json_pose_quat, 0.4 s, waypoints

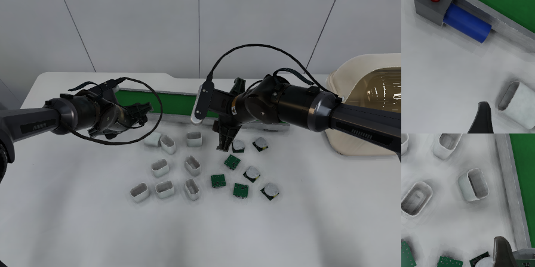R 380 -13 183, 46 30 -83, 88 -27 39, 37. L 420 223 118, 52 -3 -85, 34 -91 24, 61. Camera -13 33 677, 58 0 -82, -1 -100 0
{"right": {"position": [0.380, -0.013, 0.183], "rotation": [0.029, 0.743, 0.604, 0.286], "gripper": 0.037}, "left": {"position": [0.420, 0.223, 0.118], "rotation": [0.071, 0.941, 0.202, 0.260], "gripper": 0.061}}

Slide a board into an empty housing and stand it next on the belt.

{"right": {"rotation": [0.030, 0.743, 0.605, 0.286], "gripper": 0.000}, "left": {"position": [0.420, 0.214, 0.103], "rotation": [0.081, 0.922, 0.345, 0.154], "gripper": 0.062}}
